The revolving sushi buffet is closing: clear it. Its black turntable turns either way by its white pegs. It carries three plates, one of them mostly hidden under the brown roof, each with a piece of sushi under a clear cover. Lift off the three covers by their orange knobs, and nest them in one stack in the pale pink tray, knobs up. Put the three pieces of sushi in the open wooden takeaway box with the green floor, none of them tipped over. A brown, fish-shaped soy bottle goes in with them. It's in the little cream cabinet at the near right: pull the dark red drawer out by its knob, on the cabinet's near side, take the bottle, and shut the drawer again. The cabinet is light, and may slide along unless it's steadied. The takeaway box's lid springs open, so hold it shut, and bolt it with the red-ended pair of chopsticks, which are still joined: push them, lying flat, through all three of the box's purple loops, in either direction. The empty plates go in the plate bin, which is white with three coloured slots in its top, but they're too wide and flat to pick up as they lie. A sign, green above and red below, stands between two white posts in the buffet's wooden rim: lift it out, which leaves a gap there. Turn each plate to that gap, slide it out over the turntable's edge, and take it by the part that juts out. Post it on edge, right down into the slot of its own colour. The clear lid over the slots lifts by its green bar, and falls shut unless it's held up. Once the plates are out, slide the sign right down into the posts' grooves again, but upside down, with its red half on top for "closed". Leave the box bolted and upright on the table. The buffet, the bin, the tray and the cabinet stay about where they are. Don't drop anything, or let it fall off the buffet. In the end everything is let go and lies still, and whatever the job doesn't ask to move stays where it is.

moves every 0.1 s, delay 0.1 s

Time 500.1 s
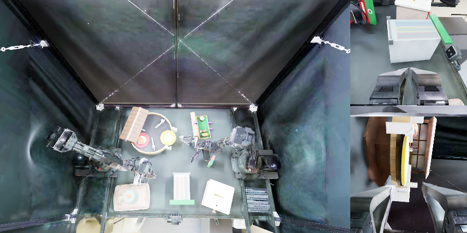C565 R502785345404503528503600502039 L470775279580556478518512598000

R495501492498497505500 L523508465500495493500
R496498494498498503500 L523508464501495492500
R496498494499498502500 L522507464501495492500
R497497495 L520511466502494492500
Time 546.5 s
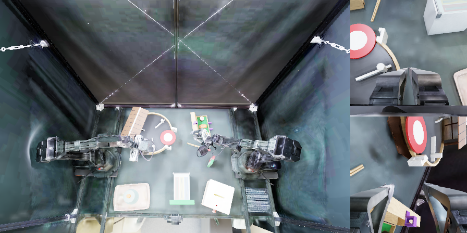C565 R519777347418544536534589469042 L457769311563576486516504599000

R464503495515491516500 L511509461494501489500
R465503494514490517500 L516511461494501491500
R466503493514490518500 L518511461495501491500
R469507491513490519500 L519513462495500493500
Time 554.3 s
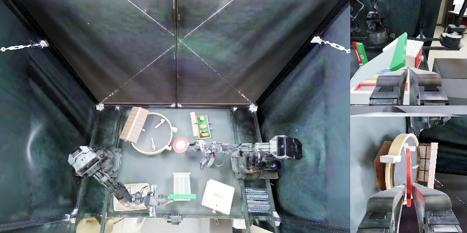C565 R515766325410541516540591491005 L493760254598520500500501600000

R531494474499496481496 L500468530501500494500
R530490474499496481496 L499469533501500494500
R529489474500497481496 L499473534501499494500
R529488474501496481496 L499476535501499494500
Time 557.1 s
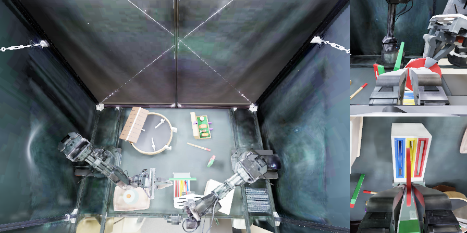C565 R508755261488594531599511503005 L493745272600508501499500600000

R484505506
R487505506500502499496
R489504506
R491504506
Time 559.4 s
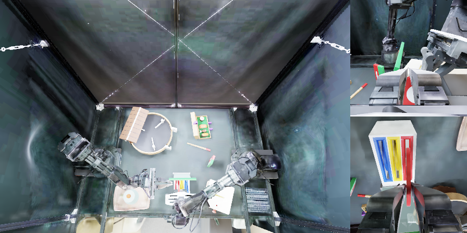C565 R501760263491594532600510500005 L493745272600508501499500600000

R499505500
R499506499
R498506499501500499496
R499507499
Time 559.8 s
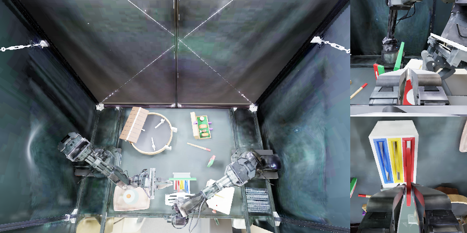C565 R501763263492594533600508500005 L493745272600508501499500600000

R499508499
R499507500501500499496
R500506500
R501505500
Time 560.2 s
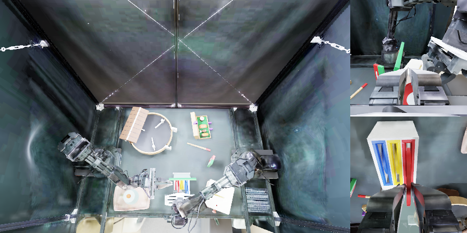C565 R501765263493594533600507500005 L493745272600508501499500600000

R501503500
R500504500
R500503501
R501502500
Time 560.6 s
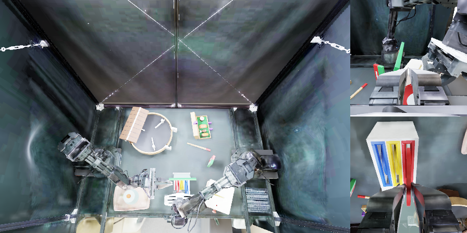C565 R501765263493594533600507500005 L493745272600508501499500600000

R501503501
R501502500
R501502500
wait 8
R500503501500500499496
R499507502
R498516504500500498496
R497521506499500497496
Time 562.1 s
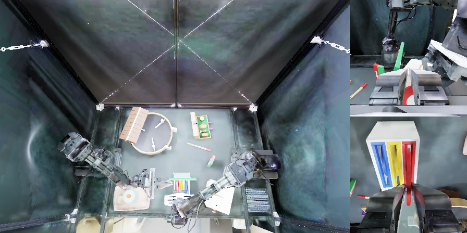C565 R501769263494594534600506501005 L493745272600508501499500600000

R496525507499500497496
R497528507498500497496
R499528504498500497496
R500526502498500497496
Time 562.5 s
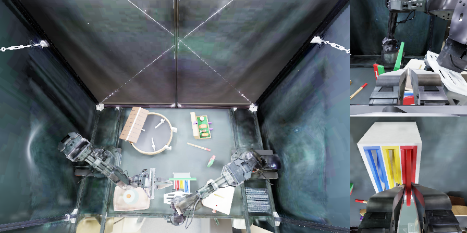C565 R500777265497595532600503500005 L493745272600508501499500600000

R500521501499500498514
R500516501499500498512
R500508501499500499509
R500504501
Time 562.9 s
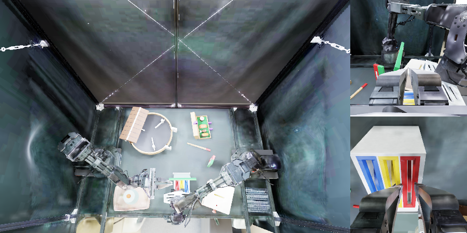C565 R500782265499595532600501501016 L493745272600508501499500600000

R499500502
R500498501
R501487497
R504478494
R511471493
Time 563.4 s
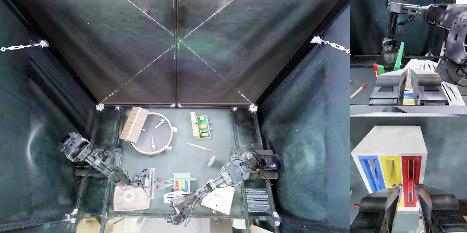C565 R501780265500595532600500500016 L493745272600508501499500600000

R519469491
R529472494 L500503495
R538478497 L501507491500500501500
R541484500 L501514481500500503500
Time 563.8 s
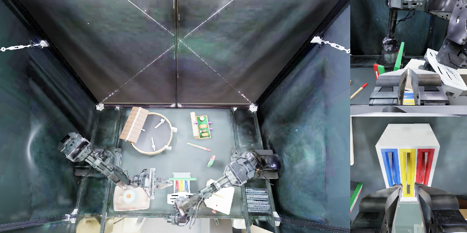C565 R509774264501594533600499500016 L493746271600509501499500600000

R542486500 L501518472500500505500
R542488501 L501522467500501506500
R542489501 L501525467499500506500
R543490502 L502528471499500505500
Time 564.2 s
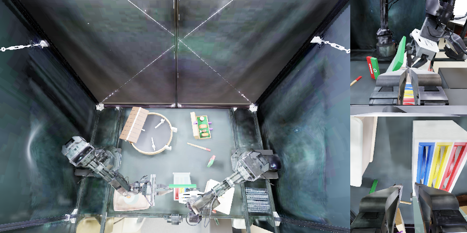C565 R526771265500595533600500500016 L493755261599517501500500600000

R542491502 L502529473499500505500
R541491503498500501500 L502532476500500506500
R539492505497500501500 L501534477499500506500
R532494512493501501526 L501535481499500506500
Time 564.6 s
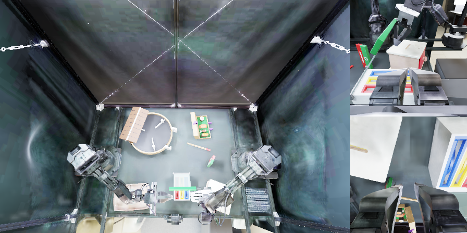C565 R539769267500595531600501500022 L493768253597524501500499600000

R526497517489503502526 L501534484499500505500
R515499525483505504515 L502530490499499504500
R506500533479507505500 L502527493499499504500
R502501537478508505500 L502524496499500503500
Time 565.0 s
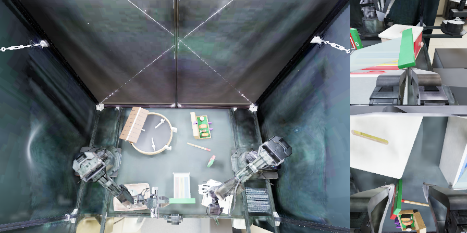C565 R545768276496599511600505494042 L493779250595530501499499600000

R502501537477508505500 L502523497499500503500
R502502535477508505500 L502521499
R502503535477508505500 L502520500
R502503534477508504500 L498515501499500500500
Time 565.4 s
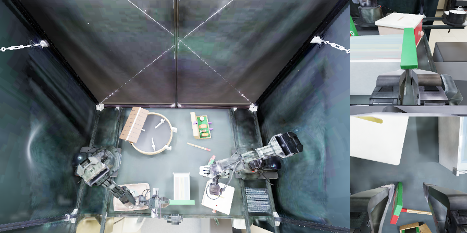C565 R545768287490599488599508486042 L493787249594533500500500600000

R502502535476509504500 L492511502
R504503533476509504500 L481506503499500501500
R505504532476509504500 L471502501499502501500
R511506529475509504500 L466493499495506502500
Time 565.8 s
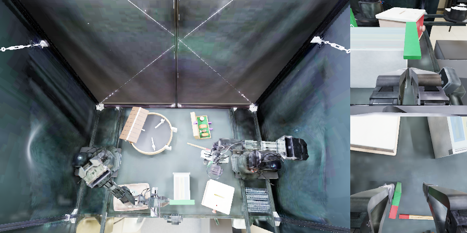C565 R547769301481590461596509474042 L487790250594534499501501600000

R515508527475509504500 L467484500491508503500
R519510526475509504500 L471479502488511506500
R521511524474509503500 L472478503486514508500
R520511523474509503500 L473478507485514510500
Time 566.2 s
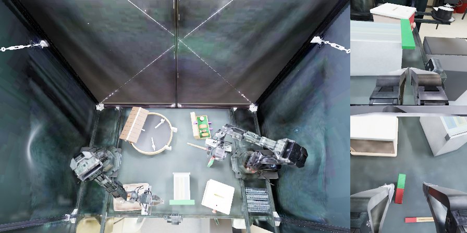C565 R554771311471575441593507464042 L477783249590539479514518597000

R519510522475508503500 L475479512486512512500
R515508518480507503500 L474482517489510513500
R511505513484505502500 L473485521492509514500
R506503505490503501500 L473488528496507515500
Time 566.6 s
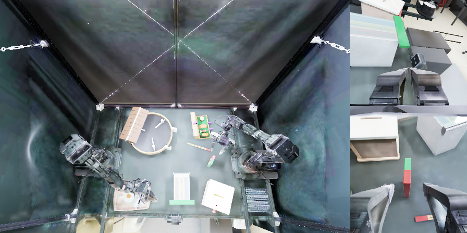C565 R559773317465563430590503457042 L469776253581547464521534592000

R502502501493502500500 L474490532498505516500
R500501499496501500500 L473492533503502517500
R500501499496501500500 L476494527505503515500
R500501499496501500500 L482497522507500511500
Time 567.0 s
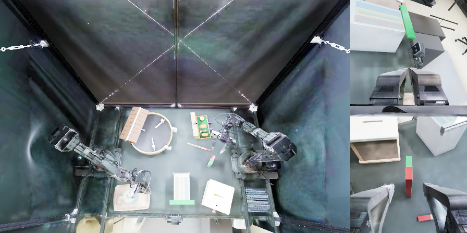C565 R560774318464561429590501456042 L460773264568561459518540590000

R499501499496501500500 L483494523511498510500
L482489528515499510500
L481486531518498509500
L483487530517496508500
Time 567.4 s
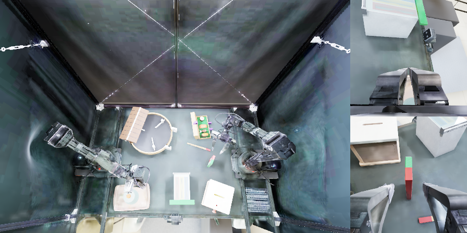C565 R559774317464559427589500455042 L453770272560574471511528595000

L488490522513497505500
L489492515511498503500
L491492512510498501500
L492492510509498501500
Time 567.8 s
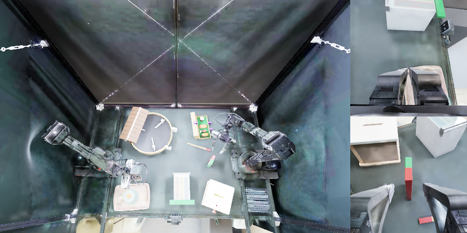C565 R559774317464558427589500455042 L448767280557580485506515599000

L494493508508499500500
L496494506506499500500
L498496503504500500500
L499496502503500500500
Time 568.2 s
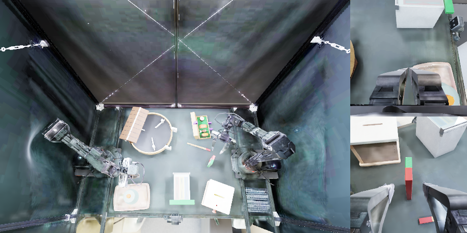C565 R559774317464558427589500455042 L445766284557582492504507600000

L499495502504499500500
L497496503504499500500
L497495503504499499500
L499496502503500499500
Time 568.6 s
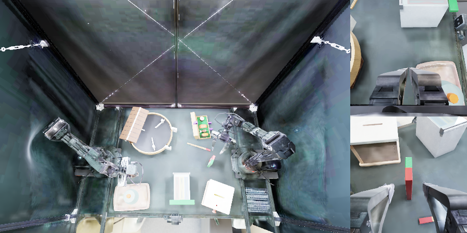C565 R559774317464558427589500455042 L444765286558581496503503600000

hold
hold
hold
L501500498
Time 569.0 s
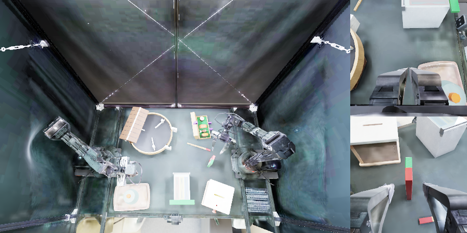C565 R559774317464558427589500455042 L444764286558581497503501600000

L501500498
L501500498
hold
hold
hold
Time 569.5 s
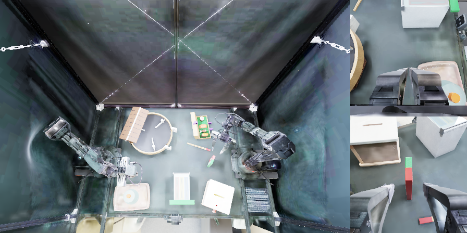C565 R559774317464558427589500455042 L444764286558581498503501600000

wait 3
R500505499
R500510498
R499522496
R498531495501499500500
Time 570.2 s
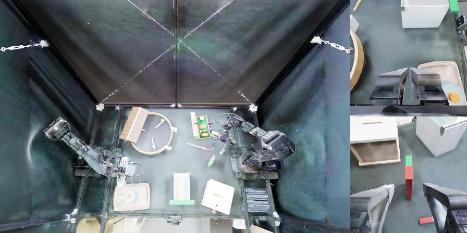C565 R559779317463558428589500455042 L444764285558581498503501600000

R497535492
R496535490
R495530486
R493524483
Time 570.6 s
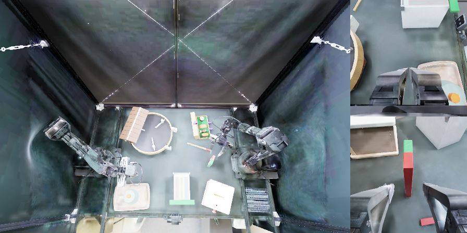C565 R558789315463559428589501455042 L444764285558581497503501600000

R492520480
R491516480499499500500
R493513483
R495510486
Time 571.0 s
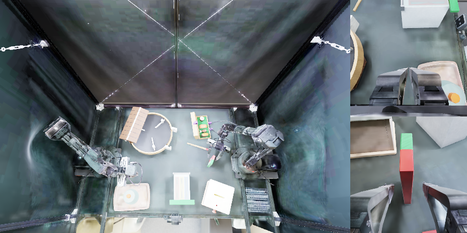C565 R555794310463558428589501455042 L444764285558581497503501600000

R498506490
R499503493
R501501495500498500460
R502501495500498500460
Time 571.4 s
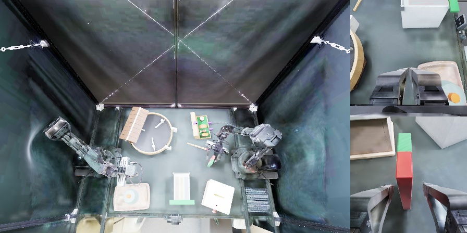C565 R554796308462558428589501454021 L444764285558581497503501600000

R502501496500498500473
R502501496500499500488
R502501496500499500488
R502501497500499499488
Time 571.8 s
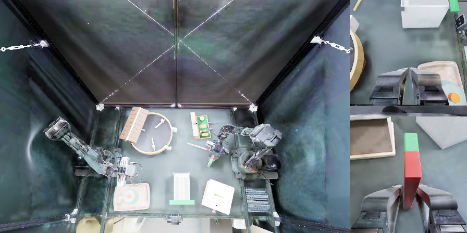C565 R554796308462558428589501454014 L444764285558581497503501600000

R501501497
R501501497
R501500498
R501498499
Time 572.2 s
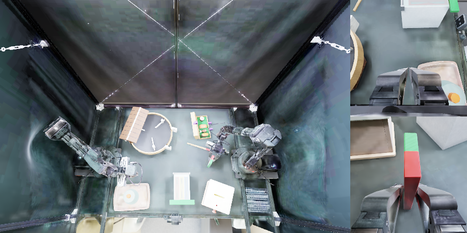C565 R554796307463558427589501455014 L444764285558581497503501600000

R501489500501499499490
R499479502502499499490
R492468506506499499490
R486462511510499499490
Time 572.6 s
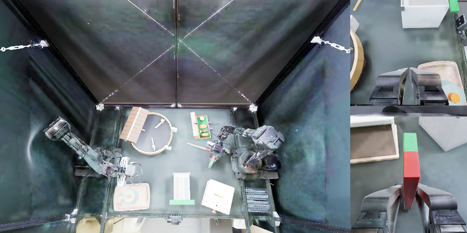C565 R554791307465560428589498455014 L444764285558581497503501600000

R479463515515498498490
R474465517518498496490
R471467519521498495490
R470467520523497495490
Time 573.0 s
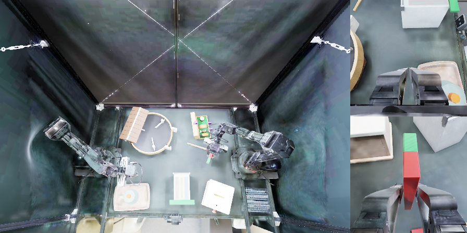C565 R548781311473575439590498457014 L444764285558581497503501600000

R469467521524497495490
R469466521525497496490
R467470522524498496490
R466474523524497495490
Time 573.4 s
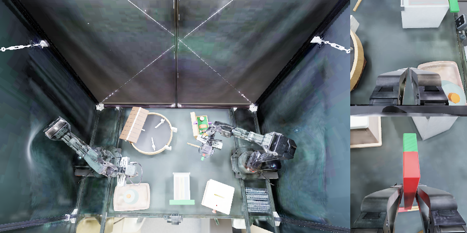C565 R538772318485592464592500461014 L444764285558581497503501600000

R463482526524498495490
R462487527524498494490
R461490527524498495490
R461491527523497494490
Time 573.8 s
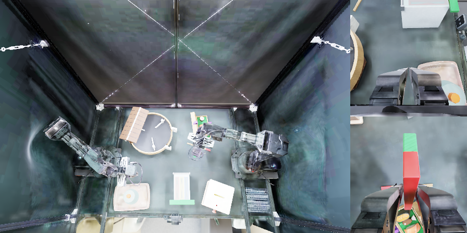C565 R529770326495599487593500464014 L444764285558581497503501600000

R461490528523497495490
R461489528524498495490
R461489528524498495490
R461488527524498495490
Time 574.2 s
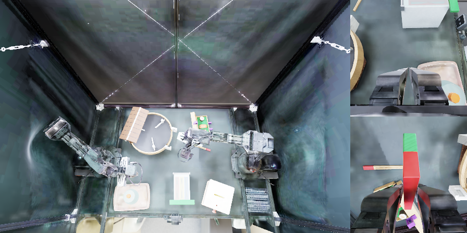C565 R517770334506599514595499467013 L444764285558581497503501600000

R461488527522498495490
R461488526521499496490
R473488518514499499490
R475490514510500501490
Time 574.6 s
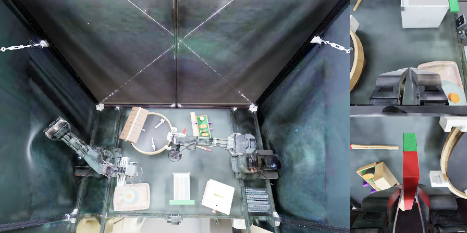C565 R506771342514592536595497470013 L444764285558581497503501600000

R475490512507500502490
R474491512506500502490
R480490510505500503490
R484491508503499504490
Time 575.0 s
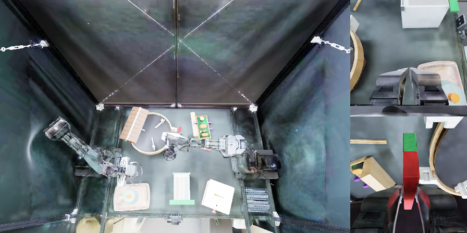C565 R500772345516589542595497469013 L444764285558581497503501600000

R485491506502499504490
R486491506501499504490
R487490506501500504490
R488490506501500504490
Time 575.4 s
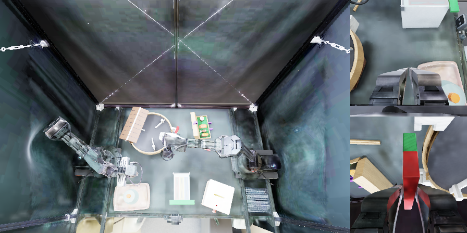C565 R496774345516589542595497470013 L444764285558581497503501600000

R488490507501500504490
R488489507501500504490
R490489507501500504490
R493487506501500504490
